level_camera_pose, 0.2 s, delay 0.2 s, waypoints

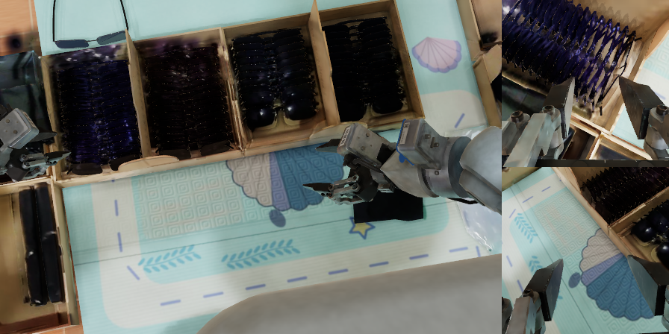R 94 976 213, -67 73 16, 34 11 93, 60. L -307 1051 267, 49 81 32, 61 -5 -79, 39. Camera 1171, 0 98 21, 100 0 0
R524744303433573516534511593060 L423763317549581532561495421039

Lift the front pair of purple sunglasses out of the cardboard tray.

R514746298435575492508517598040 L426769316551586508538487408011
